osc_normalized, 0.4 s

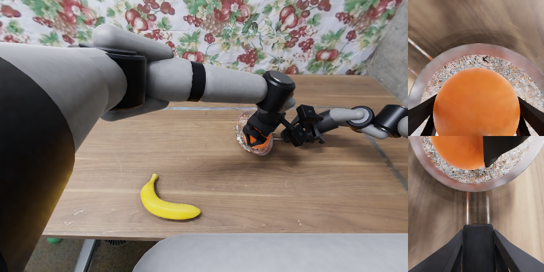R 511 -202 24, 16 73 -67, 95 6 29, 30. L 485 -97 47, 15 10 -98, -76 65 -5, 70. Base. Camera 64 60 486, 69 1 -72, 0 -100 -1

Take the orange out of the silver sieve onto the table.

[0.000, 0.000, 0.000, 0.000, 0.000, 0.000, 0.48, -0.094, -0.035, 0.546, -0.003, 0.008, -0.006, -0.38, 0.000, 0.000, 0.000]
